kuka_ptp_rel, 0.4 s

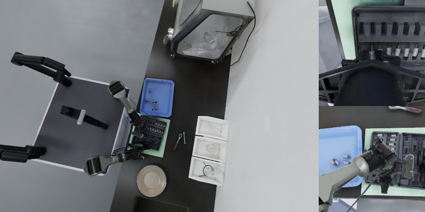R joints 29 103 -55 29 40 94, 267 -75 30, 3 35 -94, 100 5 5, 0. L joints -45 106 -67 -1 55 49, 235 57 39, 1 -1 -100, 100 -8 1, 11. Camera 400 -88 1337, -4 25 -97, 98 20 1

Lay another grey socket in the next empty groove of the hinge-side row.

R: PTP_REL {A1 -0.04, A2 0.12, A3 -0.19, A4 -0.04, A5 0.07, A6 0.01}
L: PTP_REL {A1 -0.18, A2 -0.81, A3 -0.01, A4 0.00, A5 -0.23, A6 -0.17}
L: GRIP(25.9)
